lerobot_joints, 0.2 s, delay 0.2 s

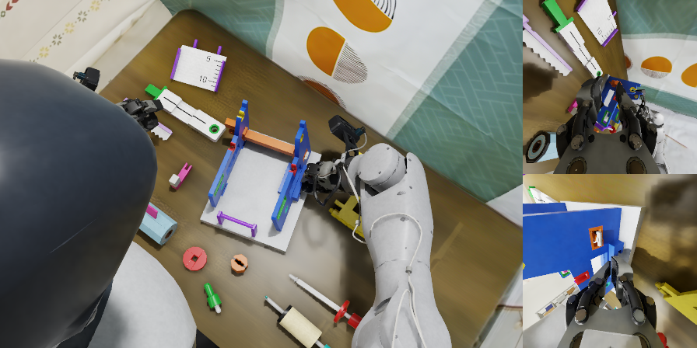R joints -21 -63 7 -54 21 0 63, 468 -79 54, -10 61 -79, 20 -76 -61, 0. L joints 101 -30 -70 -127 -48 23 24, 391 247 153, 79 -21 -58, 50 -32 80, 21. Camera 113 -203 1105, 28 19 -94, 55 -83 0
{"right_j1.pos": -20.6, "right_j2.pos": -62.7, "right_j3.pos": 7.3, "right_j4.pos": -54.0, "right_j5.pos": 20.8, "right_j6.pos": -0.5, "right_j7.pos": 62.7, "right_grip.pos": 0, "left_j1.pos": 101.2, "left_j2.pos": -30.0, "left_j3.pos": -69.8, "left_j4.pos": -127.2, "left_j5.pos": -47.8, "left_j6.pos": 23.0, "left_j7.pos": 24.0, "left_grip.pos": 17}

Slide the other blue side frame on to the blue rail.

{"right_j1.pos": -20.8, "right_j2.pos": -63.2, "right_j3.pos": 7.1, "right_j4.pos": -52.5, "right_j5.pos": 20.6, "right_j6.pos": -1.6, "right_j7.pos": 62.7, "right_grip.pos": 0, "left_j1.pos": 101.2, "left_j2.pos": -30.0, "left_j3.pos": -69.8, "left_j4.pos": -127.2, "left_j5.pos": -47.8, "left_j6.pos": 23.0, "left_j7.pos": 24.0, "left_grip.pos": 17}
